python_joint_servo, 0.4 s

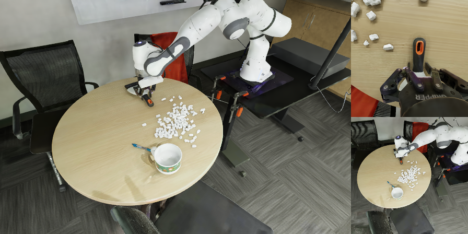R joints 11 63 -36 -82 43 131 51, 677 -208 21, 0 0 -100, 100 -1 0, 53. Camera 1023 710 776, -38 -61 -69, -86 52 1
arm.servo_j([0.194, 1.106, -0.635, -1.428, 0.748, 2.290, 0.882])
arm.gripper.move(0.053)

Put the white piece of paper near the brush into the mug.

arm.servo_j([0.208, 1.073, -0.649, -1.454, 0.741, 2.278, 0.880])
arm.gripper.move(0.056)
